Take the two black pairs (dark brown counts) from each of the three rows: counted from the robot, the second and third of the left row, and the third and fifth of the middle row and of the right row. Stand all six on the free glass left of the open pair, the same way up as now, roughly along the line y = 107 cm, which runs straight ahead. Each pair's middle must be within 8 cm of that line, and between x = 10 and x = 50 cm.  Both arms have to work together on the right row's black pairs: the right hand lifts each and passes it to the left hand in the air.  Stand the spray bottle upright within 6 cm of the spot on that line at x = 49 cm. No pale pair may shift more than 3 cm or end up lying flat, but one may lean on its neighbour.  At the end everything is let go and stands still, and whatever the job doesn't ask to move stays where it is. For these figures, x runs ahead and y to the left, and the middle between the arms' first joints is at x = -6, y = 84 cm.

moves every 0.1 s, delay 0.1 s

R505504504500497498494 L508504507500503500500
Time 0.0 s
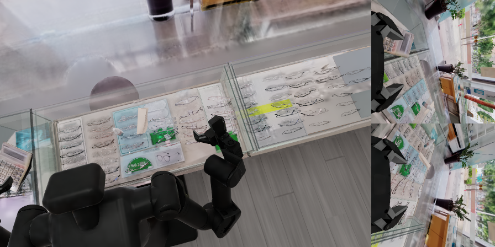C576 R515734311453559566582501558107e527742211 L303732258510557582599500488107e340748171

R509507508500493495494 L515507513500506500500
R518516515498488491481 L531514526501512499492
R524521520497483487484 L542520536502516499492
R528525522497481486475 L549523540502519498488
R528525523497481486483 L550523539501519498492e496503508
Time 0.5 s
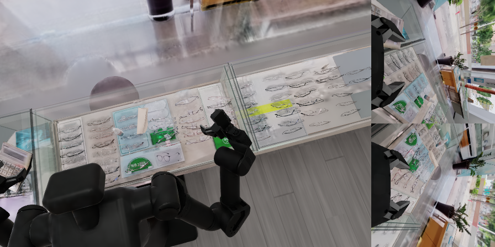C576 R523740318450567555567489573086e535735214 L315738269525555579595501470099e342750173

R528525523497482486475 L551522535501518498489e494501508
R528524523497481486483 L552522531500519499493
R529524523497481486475 L555521528500519498490
R529524524498482486483 L557520525501519498493
R529523524498482486475 L560519521501519499489
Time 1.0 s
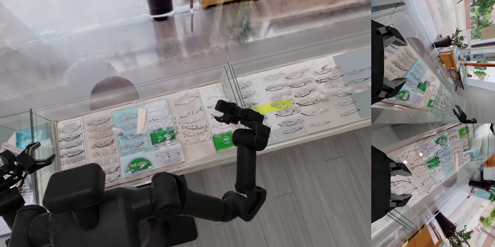C576 R537752330454581536533478592050e547722228 L342749286550553568581499441084e339752179

R529523524497481486483 L561519518501519499492
R528522524498483487478 L562518516501519499489
R528522524498485488486 L562518515501518499493
R525523520498492493491 L560516514501518499490
R522522518499498497500 L558515513501518499494
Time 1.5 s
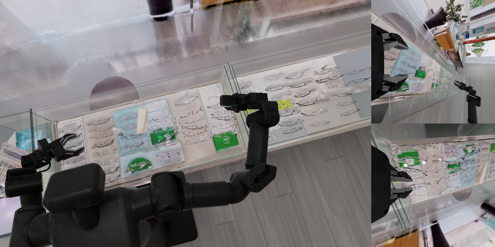C576 R550763342463591521498476597019e551708249 L373758295571551549557499418069e336753187

R515515509 L533508508501510500500
R511504502498500497500e499484512 L525506507501503500500
R502500501e500491504 L529508509
L524505504
L509500501
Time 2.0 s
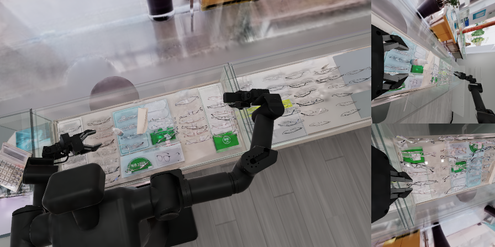C576 R555768346465592520497478597017e551699259 L390763299576550541547500412065e336756196

hold
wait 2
R498509502501501500500 L504503503
R495520503 L508505505
R493524502 L517510510500501500493
R493521505 L523514514500501500493
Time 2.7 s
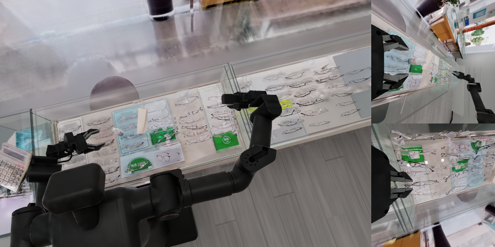C576 R554774346466592521497477597017e550700260 L393765301576550541547500412064e338757198

R492516506 L526515515500501499491
R492512505 L526515514500500499495
R495511504 L523513512500500500495
R496512503 L521511509
R497507502 L517509508
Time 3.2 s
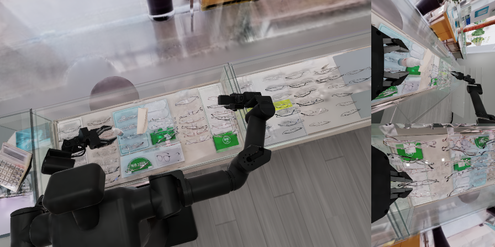C576 R551781348466592521497477597017e548707261 L405773308576550541548500412054e343759205

R498502500 L515508507
L509504504
L504501501
hold
hold
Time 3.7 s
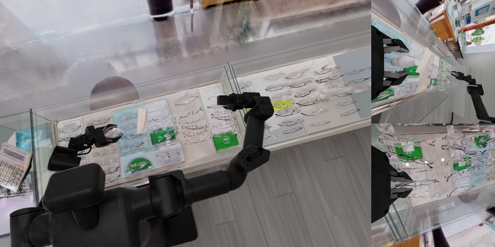C576 R550782349465592521498477597017e548709261 L409775310576550541547500412053e346760207

R501500500500500500483 L500500500500500500467
R501500500500500500483 L500500500500500500467
R500501500500500500492 L500500500500500500477
R500501500499500500495 L500500500500500500490
R500501500499500500495 L500500500500500500490
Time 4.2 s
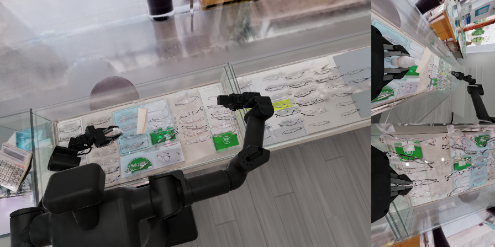C576 R550782349466592521498477597006e548709261 L410775310576550541547500412031e346760208

R500501500500500501495 L500500500500500500490
R500496498 L500493500
R500491498 L500486500
R502479496 L501481500
R502471494 L500480500
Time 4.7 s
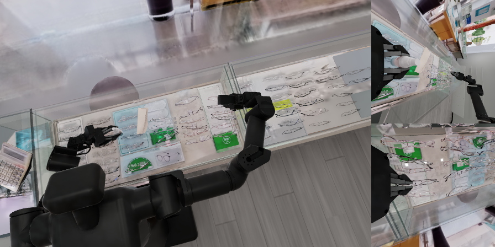C576 R550779348464591521498477597006e548707261 L409772310576550541548500412031e346760208

R503470492 L500487500
R503487490497499497495 L500494501
R503482492
R501485495
R500491501 Le495498501
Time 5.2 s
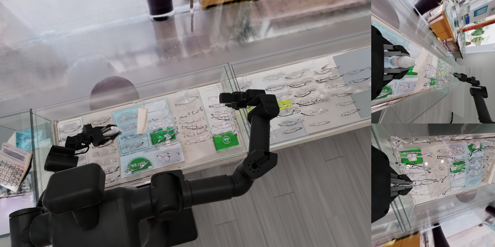C576 R551767346466592520498478598006e552700256 L410768310576550541547500412031e346760210

Le495498501
hold
hold
hold
hold
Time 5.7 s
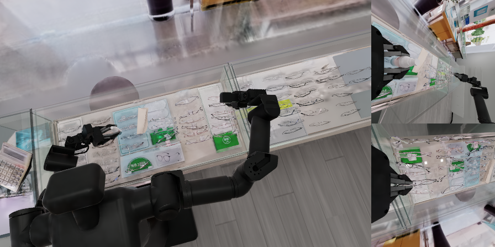C576 R551766346465592521498477597006e552701254 L409768310576550541547500412031e345760211

hold
hold
hold
R489499498 L490500505500499500490
R477497497 L480500509500497500490
R454494495 L459501519500493500490
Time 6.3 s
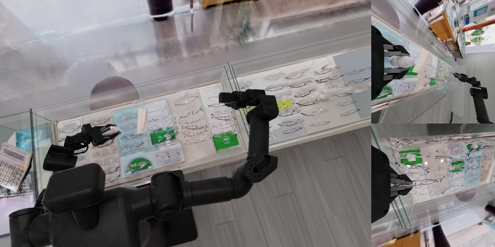C576 R548766345466592520498478598006e552703253 L407768311576550542548500412031e344759211

R438492493501498501495 L446501524500490500490
R429493491501497501495 L437501527500489500490
R430496491 L438500527500490500490
R430498490 L437500528500489500490
R430500489 L438499528500489500490
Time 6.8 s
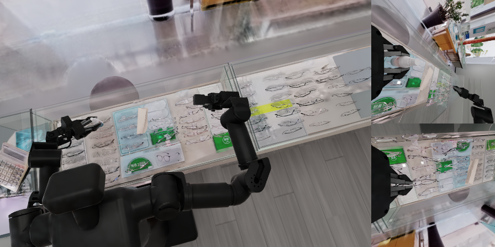C576 R518764342465591521498477597006e552707247 L381768323569550553562500421031e339757212

R429500490500497500495 L438499528500489500490
R429498490500496500495 L438499527500490500490
R430498490500496499495 L438499527500490500490
R434498491500496499495 L438498528500489500490
R462498494500498498495 L463497517500494500490
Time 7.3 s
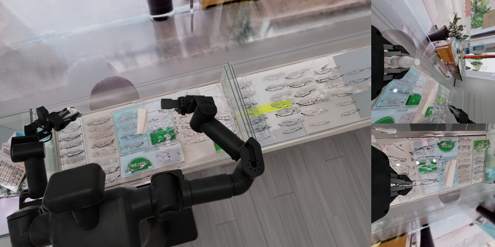C576 R481764337462590520497477597006e550696259 L350769337558550565575499434031e334754219

R465500494500498496495 L473502511501497500490
R444502491 L471510510501498500490
R434502488499496497495 L476515507
R436504486499496498495 L489514503
R446504487500497498495e461491536 L497511501
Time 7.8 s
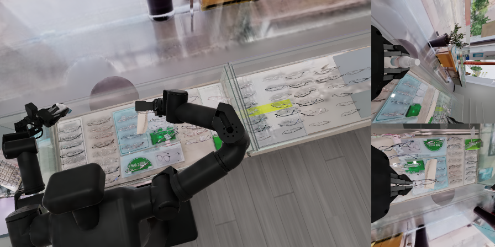C576 R455763335464591520496477597006e535668282 L336772342554550568578500438031e331752223

R455503488e467497528 L499509500
R474503492 L501505500500500500525
R491502497 L501503500499499500525
L501503500499500500519
L501502500500500500505
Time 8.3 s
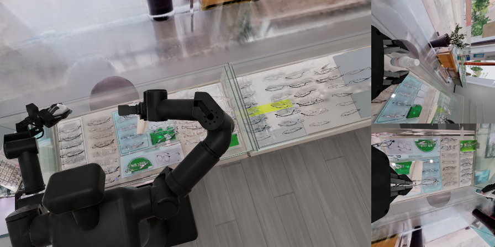C576 R441763331464591519494477597006e524666293 L335775342553550568579500438052e331752223

hold
hold
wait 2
L496497493
L493493487
L485486476
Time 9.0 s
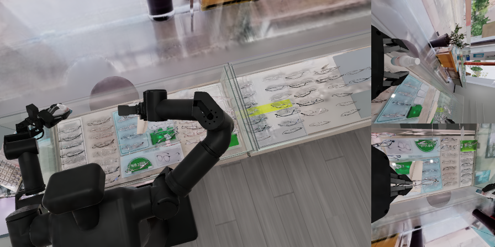C576 R440764331465592519493477597006e523666293 L335774341553550568579500438054e331752221

L480481467
L493481461501503502500
L511483459503506503500
L533487458505510505495
L545488457506512507495
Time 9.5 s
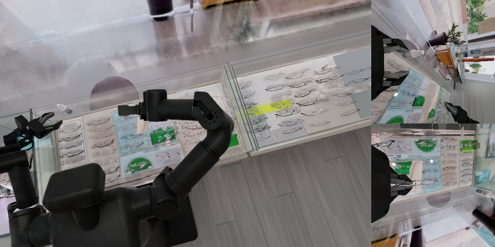C576 R440764331465592519493477597006e523666293 L335764324556548567575505434054e328752208

L554490464506513507492
L555491472506513507495
L560493486506513506493
L564495496506513506495
L567495504507513507493
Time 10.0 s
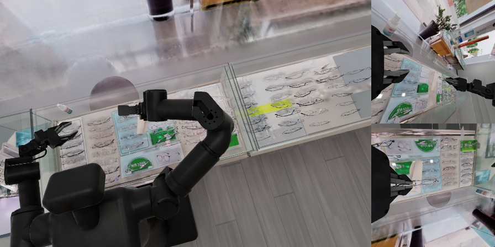C576 R440764331465592519493477597006e523666293 L362759312564548560558522421044e331753197

L568493509507514507495
L569492510507514506493
L568492512508514506495e511507538
L567493511507514506493e515506540
L565493511507514506495
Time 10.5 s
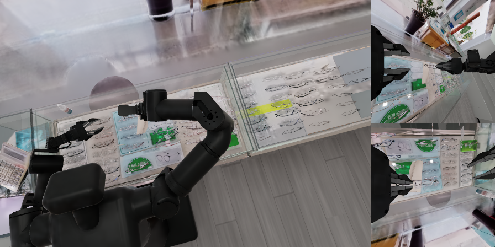C576 R440764331465592519493477597006e523666293 L395757316570550551535538414034e334755210

L555494511504508504500
L546496510502503501500
L526497505
L509499501
hold
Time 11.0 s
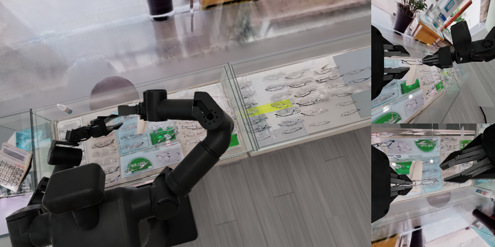C576 R440764331465592519493477597006e523666293 L416755320573550546525544414031e342757223

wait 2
L509508507499500500495
L517516514500500500495
L520515513500501500495
L516512509
L513508508
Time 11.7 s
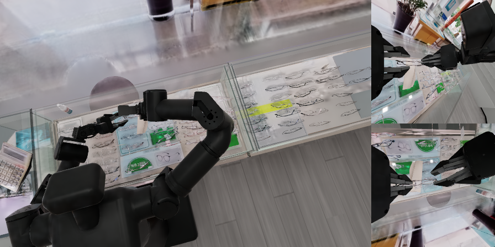C576 R440764331465592519493477597006e523666293 L422760325573551546525544413025e345757226

L512507507
L507503504500500500475e497497507
L503501501500500500475e494497504
L499501500500501501486
hold
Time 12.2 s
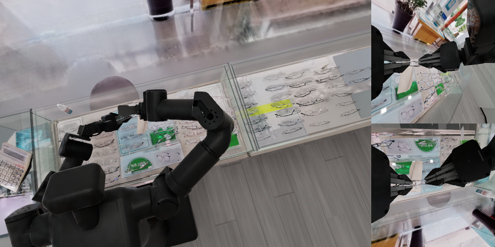C576 R440764331465592519493477597006e523666293 L425762327573550546525544413005e346757229

hold
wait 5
R501500500500500500515
R501500500500500500515
R500500500500500500512
hold
